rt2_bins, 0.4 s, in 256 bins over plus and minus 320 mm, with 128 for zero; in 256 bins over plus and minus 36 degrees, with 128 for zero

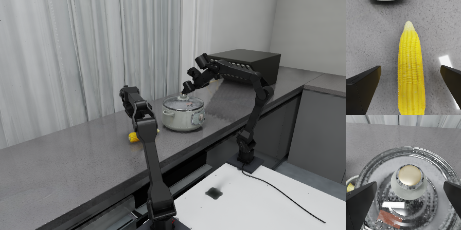R 369 -270 217, 75 6 -66, 8 -100 0, 86. L 426 16 78, 11 -51 -85, -94 22 -26, 80. Camera -465 751 638, 62 -67 -40, -73 -68 0

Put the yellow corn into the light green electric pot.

0 134 129 123 128 128 129 39 130 127 119 128 128 130 52
